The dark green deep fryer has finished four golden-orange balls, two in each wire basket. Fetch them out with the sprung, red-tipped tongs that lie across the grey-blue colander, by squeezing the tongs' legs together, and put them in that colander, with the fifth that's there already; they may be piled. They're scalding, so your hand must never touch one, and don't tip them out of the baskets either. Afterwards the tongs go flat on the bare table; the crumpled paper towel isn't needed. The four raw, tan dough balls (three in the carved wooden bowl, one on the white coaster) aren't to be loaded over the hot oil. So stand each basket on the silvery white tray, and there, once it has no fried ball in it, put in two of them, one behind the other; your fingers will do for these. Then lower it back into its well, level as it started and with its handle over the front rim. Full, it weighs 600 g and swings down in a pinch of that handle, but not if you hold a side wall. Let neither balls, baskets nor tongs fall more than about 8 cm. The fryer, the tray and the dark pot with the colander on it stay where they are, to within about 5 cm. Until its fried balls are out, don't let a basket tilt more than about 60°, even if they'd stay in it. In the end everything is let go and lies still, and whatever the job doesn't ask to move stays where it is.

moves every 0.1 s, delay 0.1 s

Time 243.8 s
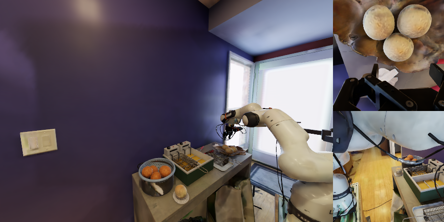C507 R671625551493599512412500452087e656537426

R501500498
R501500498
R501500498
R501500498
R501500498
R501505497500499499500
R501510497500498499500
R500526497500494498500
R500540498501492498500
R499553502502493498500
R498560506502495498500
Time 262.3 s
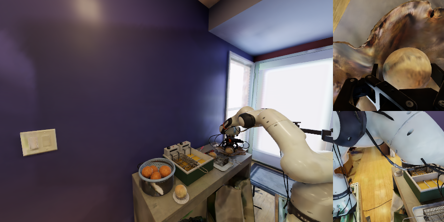C507 R671653533500600500407500537088e649537427

hold
hold
hold
hold
hold
R501499499500500500460
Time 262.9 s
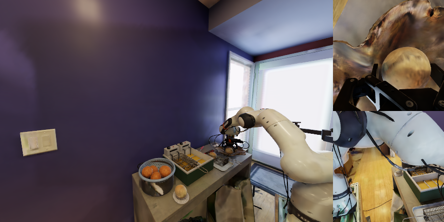C507 R671653533500600500407500536088e649537427

R501499499500500500460
R501499499500500500460
R501500498500500499460
R500502498499500500460
R500502498499500500460
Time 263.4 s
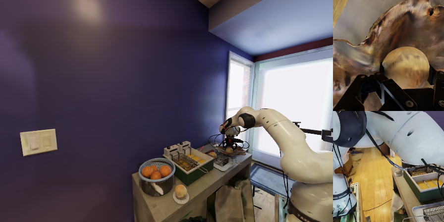C507 R671653534500600500407500536067e649537427

R500501498499500500460
R500501498
R500501498
R500501498
R500501498
R500501498
R500501498
R500495498
R500488498
R500469498
R500450498
R496429496500498499490
R493413494501496499490
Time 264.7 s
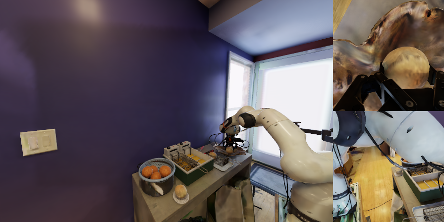C507 R671649533499600499407500536067e649535426

R483421483501489499490
R474435473500483499490
R464461458500475498490
R456480449499470498490
R451491443500467499490
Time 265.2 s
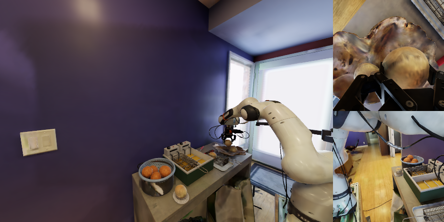C507 R663628529499600499402499519067e647522418

R450494443502465499490
R451493444503465499490
R453491444503465499490
R456488448504467499490
R460487452504469500490
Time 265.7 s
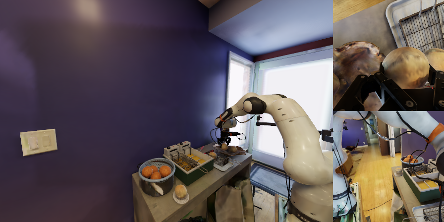C507 R641631510500600496404498472067e642511407

R468487459504473500490
R475487466505477499490
R485487476505484499490
R491486483505488499490
R497486490505493499490
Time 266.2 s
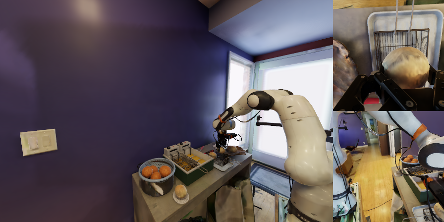C507 R630631499499600496414497449067e641505400

R500486495505495499490
R501486498505497499490
R501487500505498499490
R501487500504498499490
R501487500504498499490
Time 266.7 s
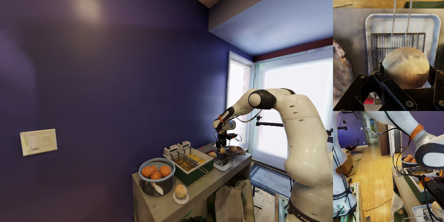C507 R630631497500600496416498445067e641504397

R500488499504499499490
R500491499
R500495498
hold
hold
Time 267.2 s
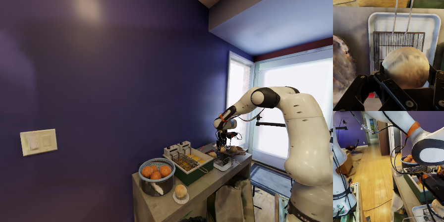C507 R630627497500600500417500444067e642502395

R500503502
R500503503
R500502503
R499502503
R499502503
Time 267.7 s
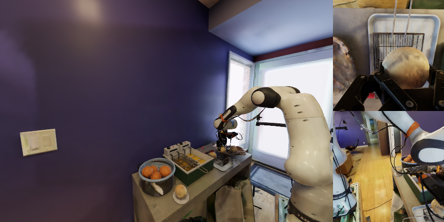C507 R630627496500600500417500444067e642502394

R499502503
R500502503
R500502503
R500501503
R500500503
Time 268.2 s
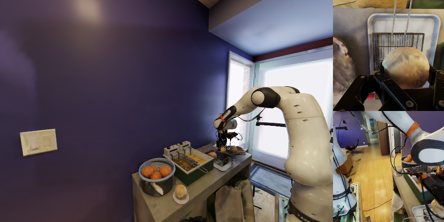C507 R630628496500600500417500445067e642502395

R500499503
R500499502
hold
hold
hold
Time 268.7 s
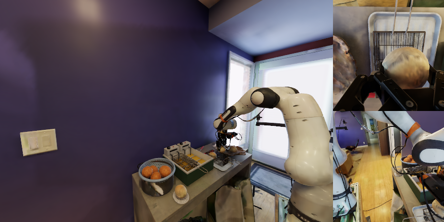C507 R630628497501600500417501445067e641503396

hold
R500506500
R500512501
R500529502
R500543503500499500490
R499553503
R499557502
R498550502
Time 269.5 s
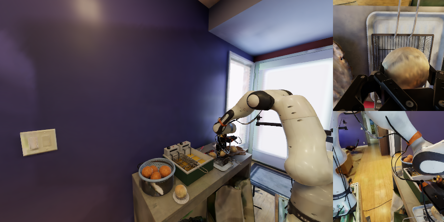C507 R630639497502600499417501444067e640506401

R498542502
R498529503
R498519504501500503490
R497509504501500503490
R497503503501501504490
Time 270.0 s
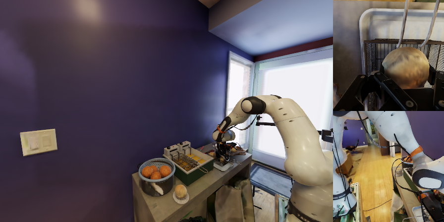C507 R630654497503600499417502444067e638513408

R498502502500500503490
R498502501500500503490
R498502501500500503490
R498502500500500503490
R499502500
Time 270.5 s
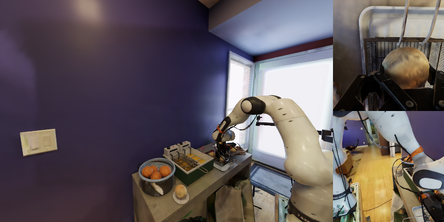C507 R630654498502600499417501444067e638513409

hold
hold
hold
hold
hold
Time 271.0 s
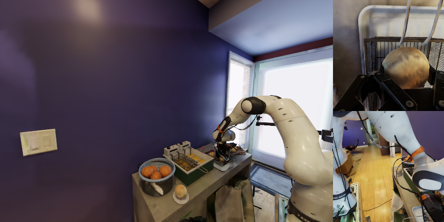C507 R630654498500600499417500444067e639513409

R499501499500500500514
R499501499500500500512
R500501499500500500512
R500500499500500500506
hold
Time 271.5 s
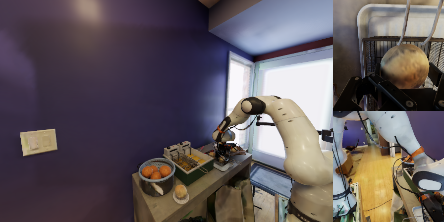C507 R630655498500600499417500444079e639513409

R501498499
R501498499
R501498499
R501498499
R501498499
R501498499
R501491499
R501485499
R501467499
R501451497
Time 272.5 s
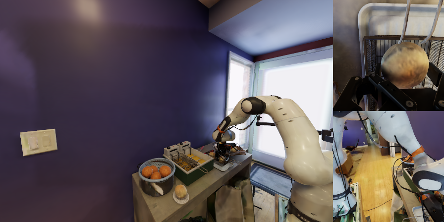C507 R629652499500600501417500444079e639512407

R498437495
R496428493
R483436492
R471448491
R462469491498501497500
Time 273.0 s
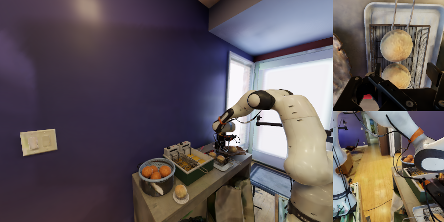C507 R626632500497600501418498443079e640505399

R459485492498501496500
R468496494498501496500
R479501496498502496500
R493501499498502496500
R501502500498502495500
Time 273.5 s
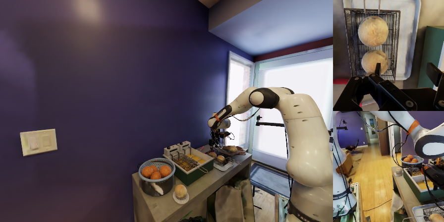C507 R611626497496600501418498442079e638503395

R504502501498502495500
R504502501498502496500
R503502501498502496500
R503502501498502496500
R503502502499502496500
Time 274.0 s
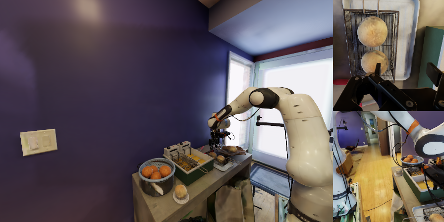C507 R612625497498600500418499443079e638503395

R501502502
hold
hold
hold
hold
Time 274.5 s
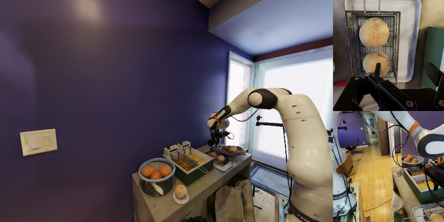C507 R612626498500600500417500444079e637504396

hold
hold
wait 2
R500507499500499501460
R500514499500500501460
R500533499500499501460
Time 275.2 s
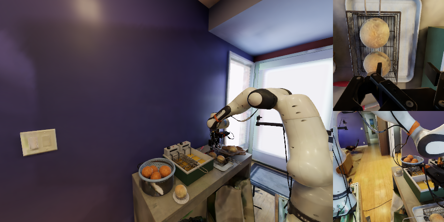C507 R612627498501600500417500444066e636505397

R500549500500499501460
R499555502501499501468
R498554502501499502477
R497542502502500502487
R496530502502500503500
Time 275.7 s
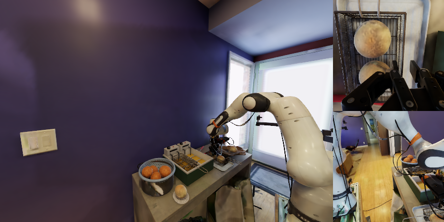C507 R613642497503600498417501444025e634509403

R495515503502500503500
R495506503502500503500
R494501503502500503500
R494500504502500503500
R494500503502500503500
R495501503502500503500
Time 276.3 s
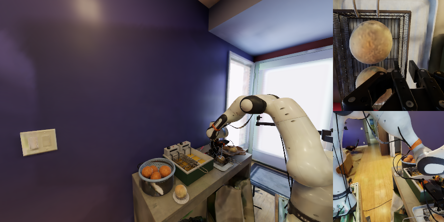C507 R613647497503600498417501444023e633512406

R496501502502500503500
R497502500
R499502499
R501502497
R502502497
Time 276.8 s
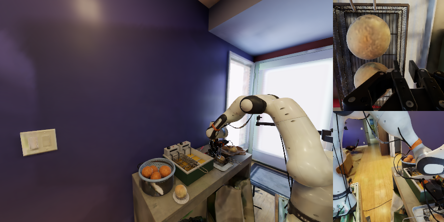C507 R612647498501600500417501444023e633512406

R502501498
hold
hold
hold
hold
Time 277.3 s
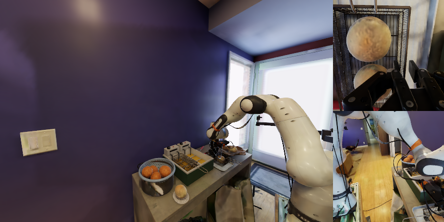C507 R612648498500600500417500444023e634512406

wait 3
R501498500500500500476
R501498500500500500476
R501498500500500500480
R500498500500500500490
R500499500500500500495
